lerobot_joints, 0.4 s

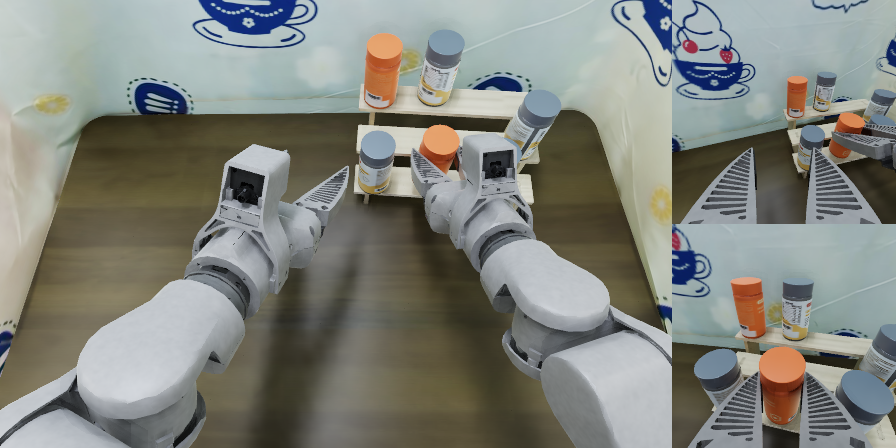R joints -81 4 -18 -115 -1 -46 -11, 597 -61 135, 85 11 -51, 12 -99 0, 54. L joints 89 20 7 -141 -23 58 8, 528 118 207, 82 -26 -50, -31 -95 0, 72. Camera 227 78 663, 44 2 -90, 0 -100 -2
{"right_j1.pos": -80.9, "right_j2.pos": 4.0, "right_j3.pos": -18.2, "right_j4.pos": -115.4, "right_j5.pos": -1.3, "right_j6.pos": -46.5, "right_j7.pos": -11.4, "right_grip.pos": 45, "left_j1.pos": 89.1, "left_j2.pos": 20.2, "left_j3.pos": 7.0, "left_j4.pos": -141.2, "left_j5.pos": -23.0, "left_j6.pos": 57.5, "left_j7.pos": 8.0, "left_grip.pos": 60}

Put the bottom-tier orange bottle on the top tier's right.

{"right_j1.pos": -80.8, "right_j2.pos": 4.1, "right_j3.pos": -18.6, "right_j4.pos": -117.1, "right_j5.pos": -1.5, "right_j6.pos": -48.6, "right_j7.pos": -11.6, "right_grip.pos": 34, "left_j1.pos": 89.1, "left_j2.pos": 20.2, "left_j3.pos": 7.0, "left_j4.pos": -141.2, "left_j5.pos": -23.0, "left_j6.pos": 57.5, "left_j7.pos": 8.0, "left_grip.pos": 60}
